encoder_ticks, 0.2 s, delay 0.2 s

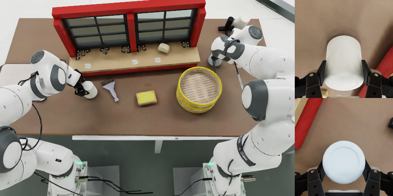R joints -1 4 -2 -134 24 154 -51, 582 -413 62, 32 18 -93, 48 -88 0, 63. L joints -18 -24 8 -159 -24 140 87, 381 311 65, 8 -32 -94, 97 24 -1, 63. Camera -175 -22 1135, 42 1 -91, 0 -100 -1
2034,2096,2029,523,2325,3797,1473,63,1843,1772,2134,234,1770,3642,3034,63

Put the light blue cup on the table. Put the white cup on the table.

2032,2104,2030,536,2328,3792,1469,23,1838,1772,2139,230,1769,3646,3034,22
